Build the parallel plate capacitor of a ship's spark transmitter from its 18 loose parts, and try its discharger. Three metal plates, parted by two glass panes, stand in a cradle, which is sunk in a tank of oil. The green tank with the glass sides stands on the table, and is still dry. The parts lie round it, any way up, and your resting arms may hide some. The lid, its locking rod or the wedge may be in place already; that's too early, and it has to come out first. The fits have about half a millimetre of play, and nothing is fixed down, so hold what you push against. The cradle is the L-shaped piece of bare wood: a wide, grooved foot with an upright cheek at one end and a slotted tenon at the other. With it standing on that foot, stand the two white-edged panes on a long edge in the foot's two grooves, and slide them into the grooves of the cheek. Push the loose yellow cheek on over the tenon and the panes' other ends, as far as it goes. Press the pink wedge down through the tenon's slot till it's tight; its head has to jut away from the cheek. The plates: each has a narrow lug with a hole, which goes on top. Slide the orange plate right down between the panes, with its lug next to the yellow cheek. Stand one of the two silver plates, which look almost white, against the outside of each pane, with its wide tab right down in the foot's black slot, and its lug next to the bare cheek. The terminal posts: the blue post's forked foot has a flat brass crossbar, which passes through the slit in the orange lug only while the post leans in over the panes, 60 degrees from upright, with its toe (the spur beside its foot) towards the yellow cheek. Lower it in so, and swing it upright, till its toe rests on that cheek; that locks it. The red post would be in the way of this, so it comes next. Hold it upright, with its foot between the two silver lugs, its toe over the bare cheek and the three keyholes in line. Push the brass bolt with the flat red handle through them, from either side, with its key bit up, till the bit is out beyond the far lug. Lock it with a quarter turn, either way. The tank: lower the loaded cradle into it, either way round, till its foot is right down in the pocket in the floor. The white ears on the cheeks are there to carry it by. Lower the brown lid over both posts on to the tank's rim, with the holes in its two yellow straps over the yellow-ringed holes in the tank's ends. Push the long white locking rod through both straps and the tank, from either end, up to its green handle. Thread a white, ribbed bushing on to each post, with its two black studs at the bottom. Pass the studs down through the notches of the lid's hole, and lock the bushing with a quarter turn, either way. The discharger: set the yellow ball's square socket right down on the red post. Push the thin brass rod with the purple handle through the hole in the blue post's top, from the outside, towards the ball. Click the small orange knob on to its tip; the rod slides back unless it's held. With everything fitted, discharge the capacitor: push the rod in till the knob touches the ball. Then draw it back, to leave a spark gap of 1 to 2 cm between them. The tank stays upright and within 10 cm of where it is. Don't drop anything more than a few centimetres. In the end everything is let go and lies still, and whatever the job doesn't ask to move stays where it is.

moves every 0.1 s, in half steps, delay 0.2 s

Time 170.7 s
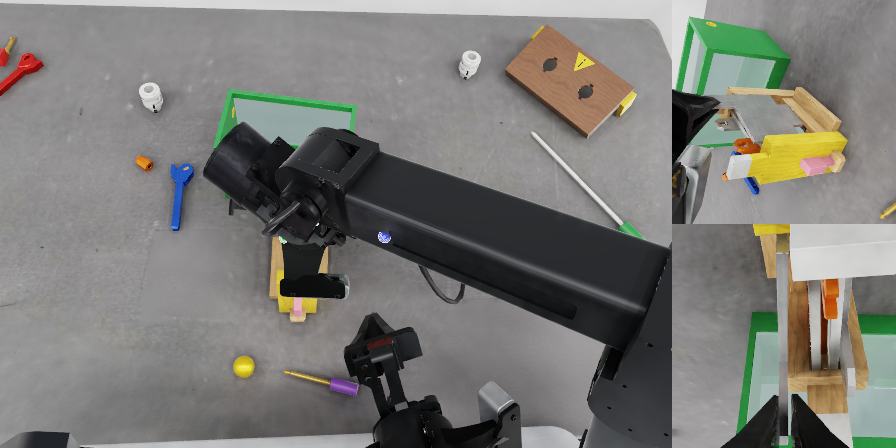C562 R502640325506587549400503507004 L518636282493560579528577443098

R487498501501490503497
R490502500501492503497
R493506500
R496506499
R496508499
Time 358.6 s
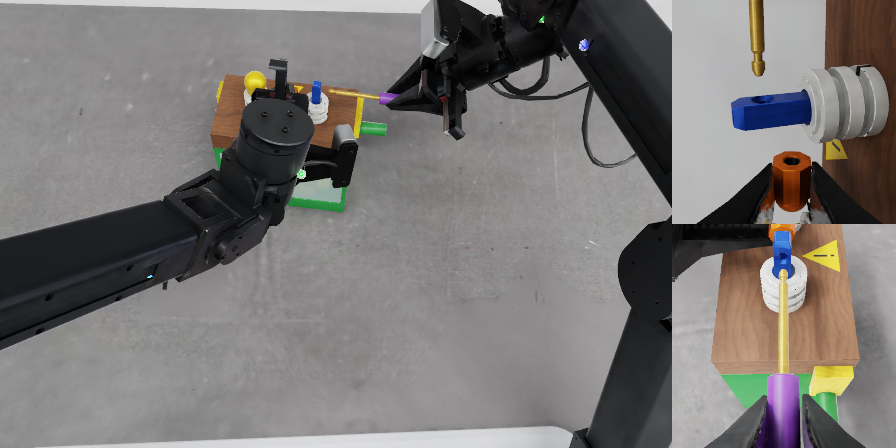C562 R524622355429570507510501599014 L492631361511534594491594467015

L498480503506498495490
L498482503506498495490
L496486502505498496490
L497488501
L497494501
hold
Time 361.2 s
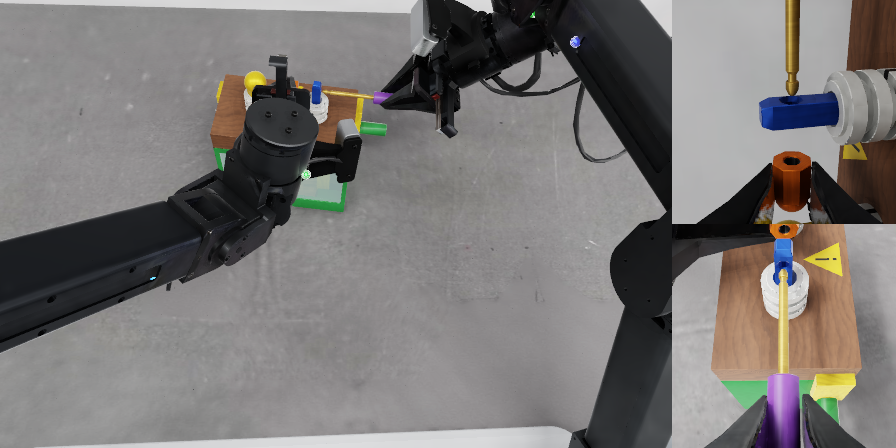C562 R523622355431572506510501599014 L493628361509530595494595470016

R486498503
R488498504
R491498503
R491500503
R492500502
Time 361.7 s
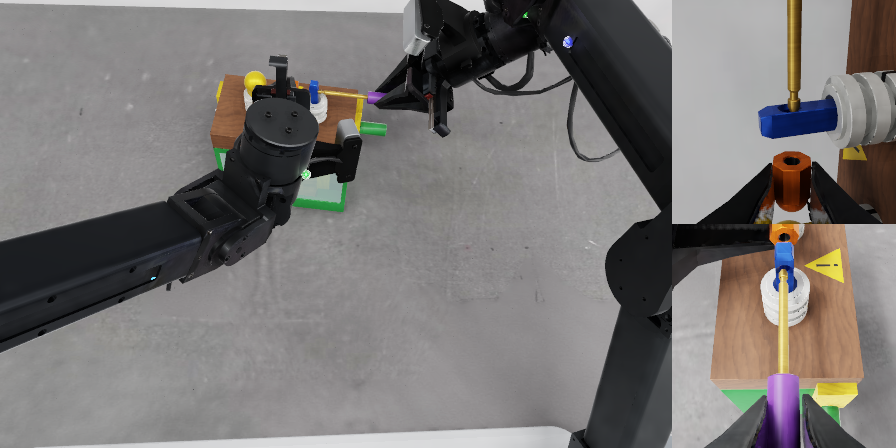C562 R521622355431572506510502599014 L493628361509530595494595470016

R494502501
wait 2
R496502502
R493502503
R489502502
R483502503
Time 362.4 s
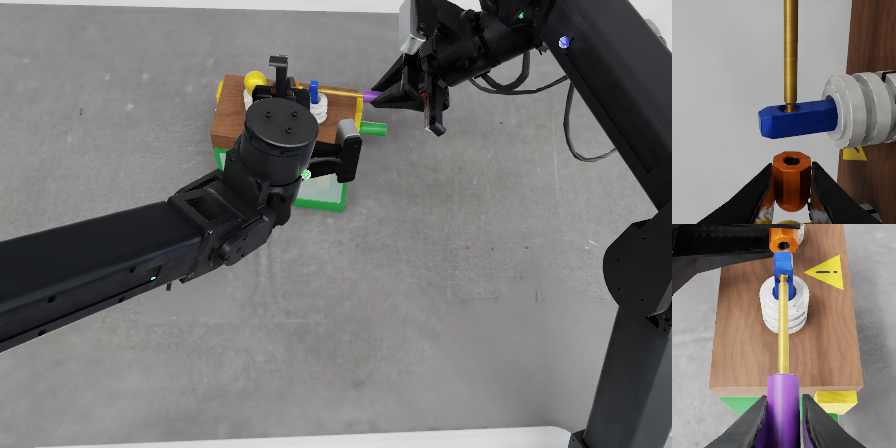C562 R520622355430571506510501599014 L493628361509530595494595470016

R486502503
R490502500
R493502500
R494502501
R497502501
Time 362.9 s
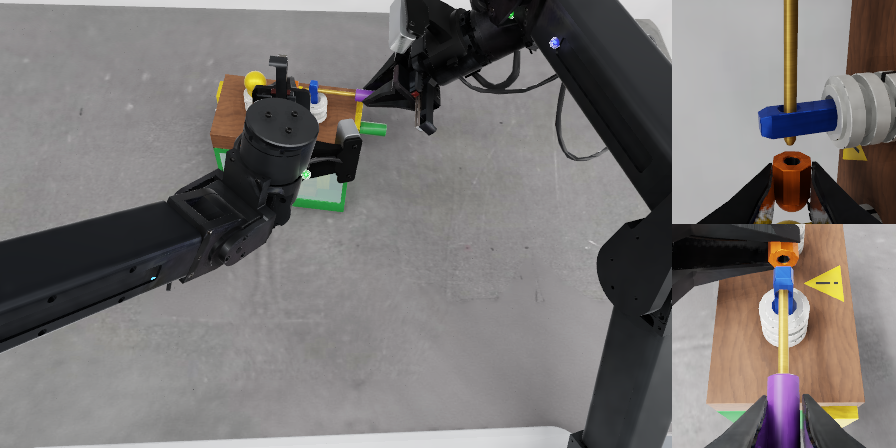C562 R517622356430571506510501599014 L493628361509530595494595470016

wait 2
R497502501 L503500499
hold
R497502501 L503500499
R497502501 L503500499500502500490
R493502500
R492502502
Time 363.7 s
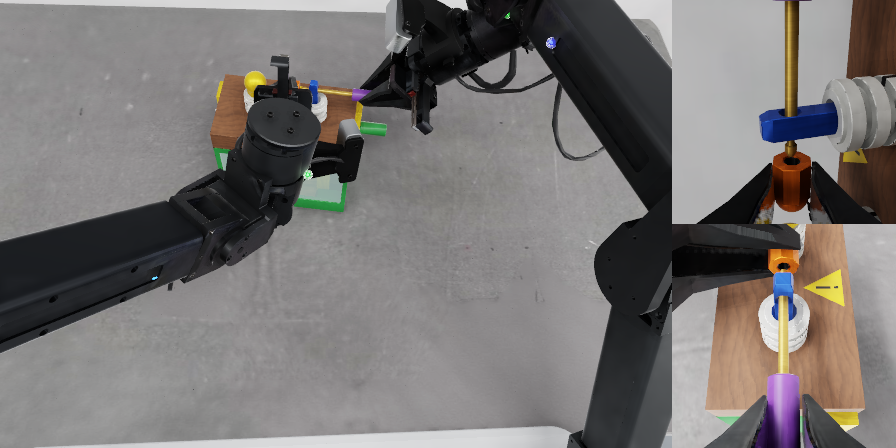C562 R516622356430571506510501600014 L493628361509530595494595470016

R489500502
R489500502
R490502500
R489502502
R484502501
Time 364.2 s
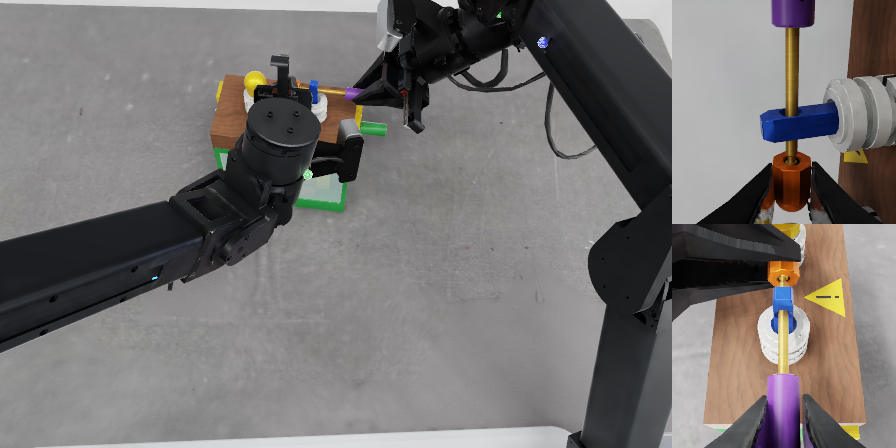C562 R514622356431572506510501599014 L493628361509530595495595470016

R483502500
R486500500
R486502500
R491502499
R494502498
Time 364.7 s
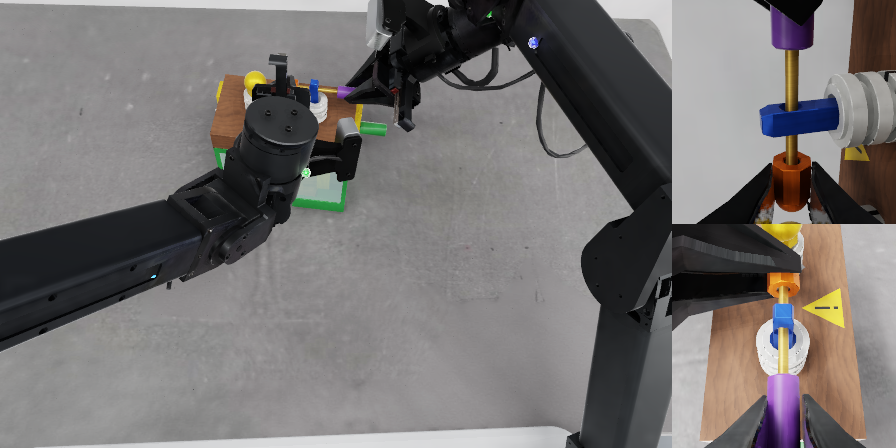C562 R512622357431572507510501599014 L492628361509530595494595470016

R496502499
R494502498
R494502498
R496502499
R496502499
R497500498
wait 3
R496500499
R494500498
R494500498
R493500500
R494500498
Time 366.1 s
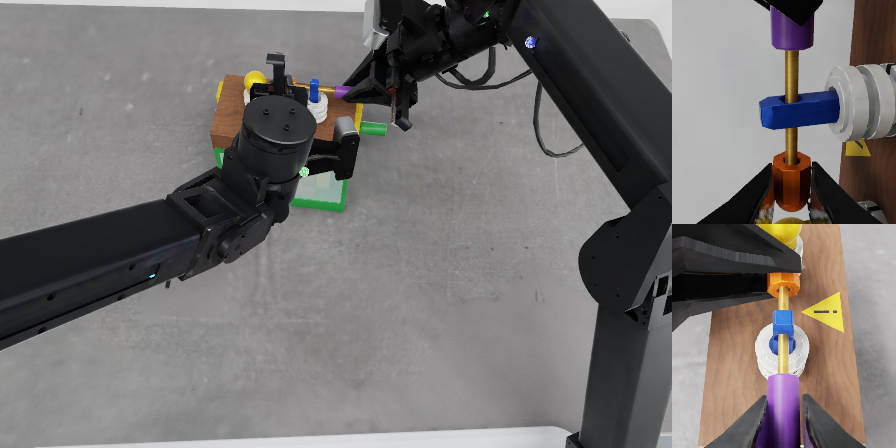C562 R511622357431572507510500599014 L492628362508530595494595470016

R495500497 L506500499
R497500498 L506500499
R497500498 L506500499
R497500498 L506500499
R497500498 L506500499
R497500498 L506500499
R497500498 L506500499
R497500498 L506500499
R497500498 L506500499
R497500498 L506500499
R497500498 L506500499
R497500498 L504500501
R497500498 L503500499
R497500498 L500500500
R497500498 L500500500500500500514
R497500498 L500500500500500500512
R497500498 L497500501500498500509
R508500503 L467498509502486504500
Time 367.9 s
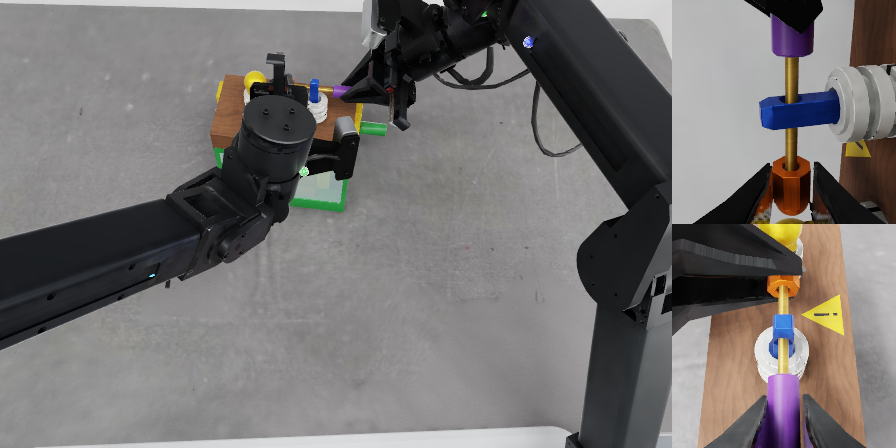C562 R509622356430571506509501600014 L496628360515531594494595470026

R508500503 L460500512502482504500
R508500503 L467500509502484504500
R506500502 L477500499501488503500
R504500501 L485500490499494502500
L490494476
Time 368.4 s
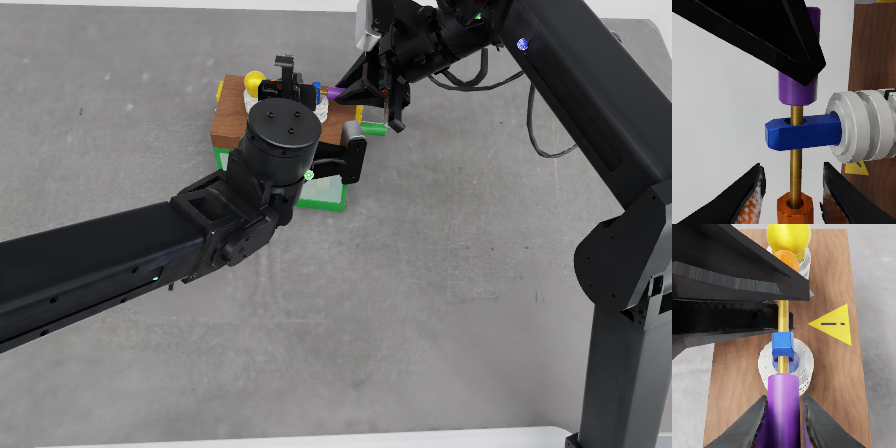C562 R509622356430571506509501600014 L494628361511530595494595470026

L492490470
L492492473
L494496477
L492496483
L492496483
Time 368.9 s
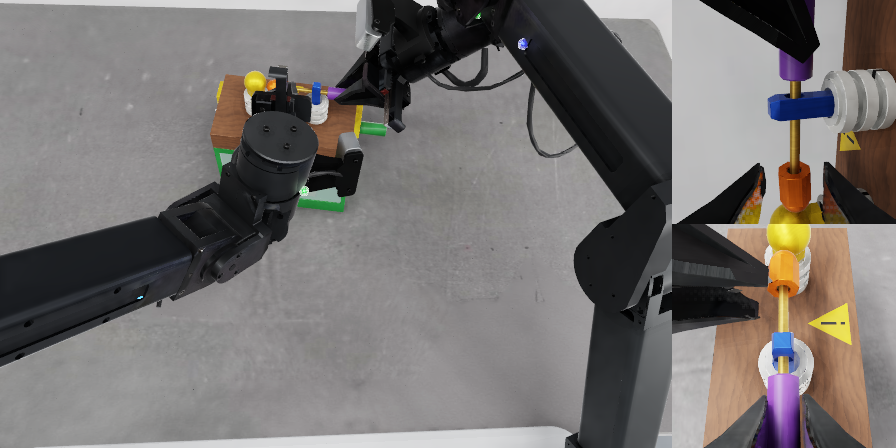C562 R509622356430571506509501600014 L493626355511530595494595470026

L492496483
L494496484
L492496490
R503500502 L493498495
R506500502 L494500498
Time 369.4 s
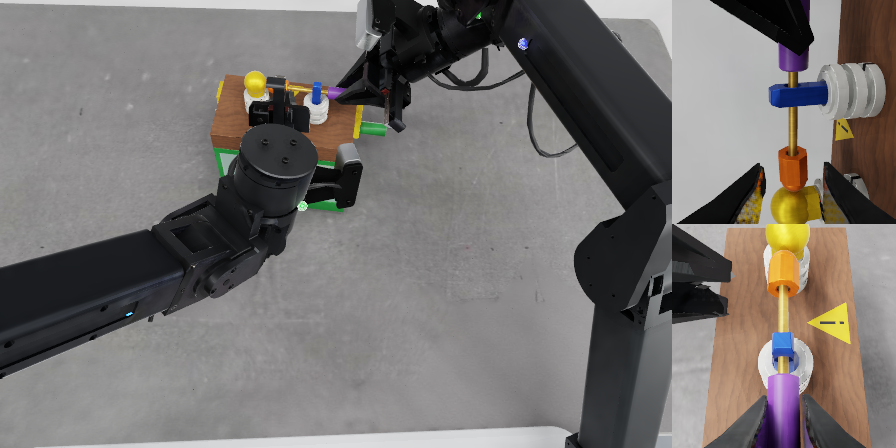C562 R509622356430571506509501600014 L493625352511530595494595470026

L494500498
L494500498
L496500499
hold
hold
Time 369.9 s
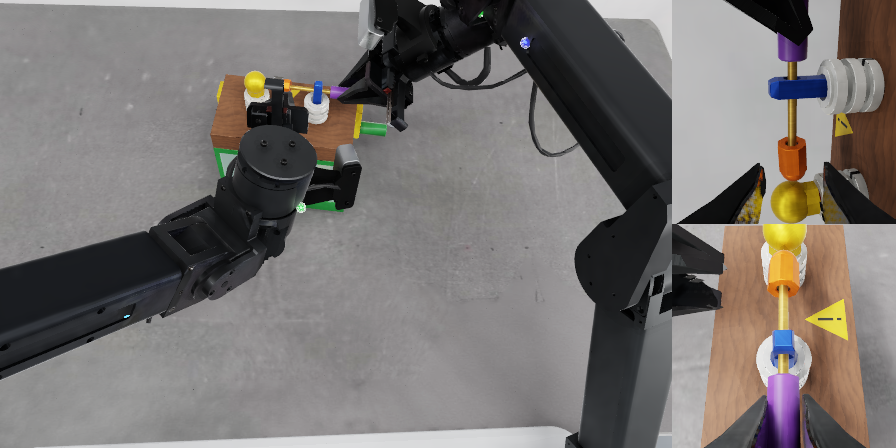C562 R510622357431572506510501600014 L492625352510530595494595470026

hold
R497500501
R494500501
R489500502
R484500501
R486500503
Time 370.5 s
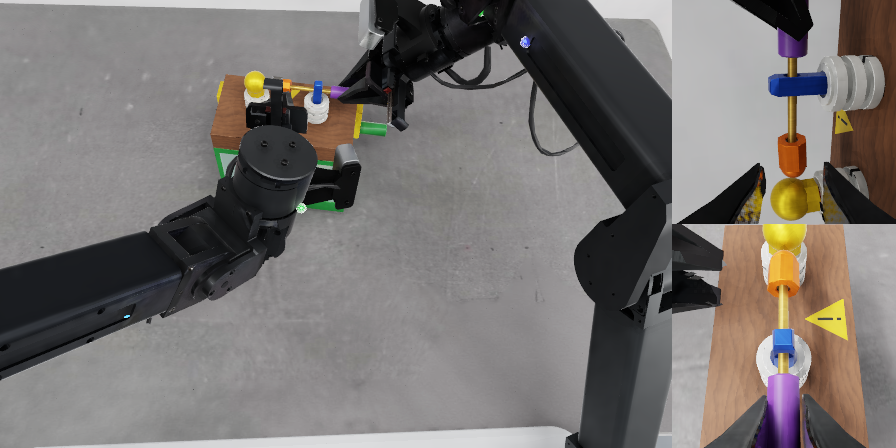C562 R510622357431572506509501600014 L492625352509530595494595470026

R487500501
R490500500
R491500499
R491500499
R493500500
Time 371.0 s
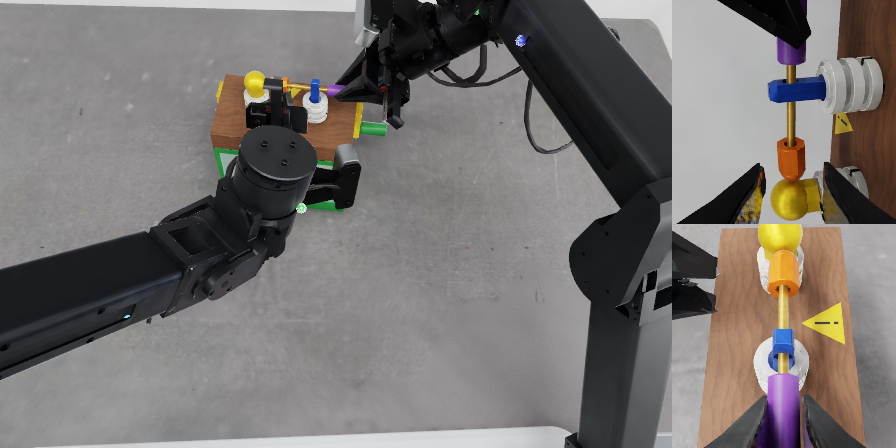C562 R509622357431572506510501599014 L492625352509530595494595470026

R493500500
R493500500
R493500500
R494500501
hold
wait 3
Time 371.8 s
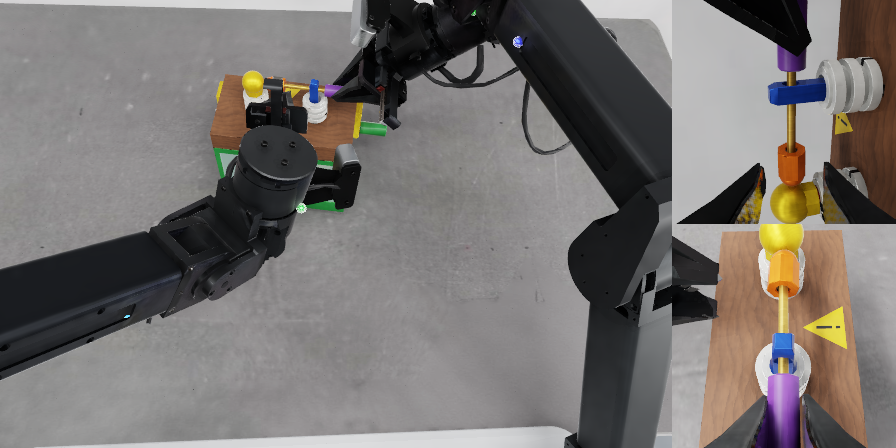C562 R508622357431572506510501599014 L492625352509530595494595470026

R503500499
R507500500
R513502499
R518502498
R518500498
R519500496
R522500496
R524500497
